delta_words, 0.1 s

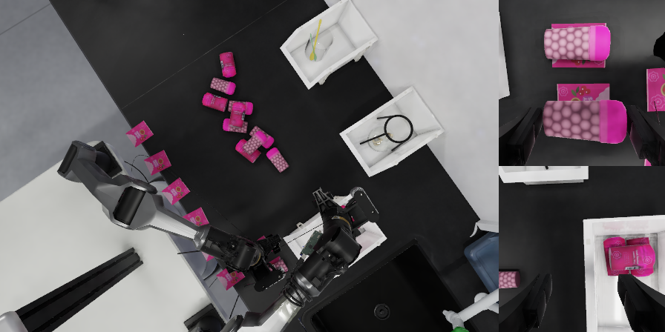R 218 788 -53, 23 94 25, 58 7 -81, 60. L 25 883 -183, 20 96 -19, -84 7 -53, 74. Camera 935, 0 100 7, 100 0 0

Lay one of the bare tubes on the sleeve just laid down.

R right 0 close 1 L right 1 down 4 tipaway 1 cw 1 close 10
